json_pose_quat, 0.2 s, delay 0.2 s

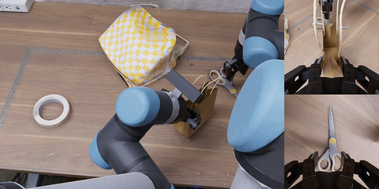R 649 -252 80, 0 0 -100, -55 84 0, 48. L 462 -83 150, 45 -46 -77, -71 -70 1, 36. Camera 54 16 847, 54 4 -84, 7 -100 0
{"right": {"position": [0.649, -0.252, 0.080], "rotation": [0.001, 0.285, -0.959, 0.001], "gripper": 0.048}, "left": {"position": [0.462, -0.083, 0.150], "rotation": [0.136, 0.867, -0.361, 0.314], "gripper": 0.036}}

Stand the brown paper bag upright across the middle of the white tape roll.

{"left": {"position": [0.450, -0.072, 0.178], "rotation": [0.135, 0.867, -0.362, 0.315], "gripper": 0.000}}
